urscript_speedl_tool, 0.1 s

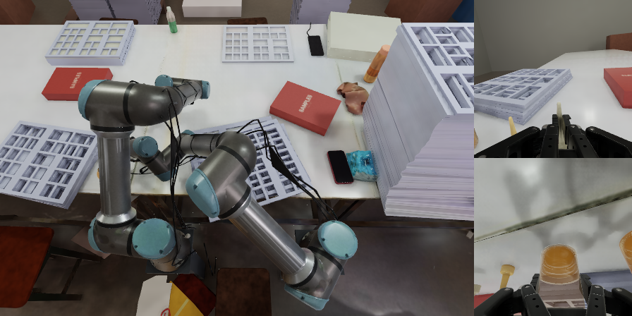R -536 929 576, -69 64 32, -42 0 -91, 59. L -544 903 786, -93 26 -24, -22 10 97, 10. Camera 984, -1 86 51, 100 1 0

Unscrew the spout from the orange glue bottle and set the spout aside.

speedl(in_tool([0.000, 0.000, 0.000, 0.00, 0.00, 0.00]), a=5) # right
rq_move(196) # right
speedl(in_tool([0.000, 0.000, 0.000, 0.00, 0.00, 0.00]), a=5) # left
rq_move(255) # left
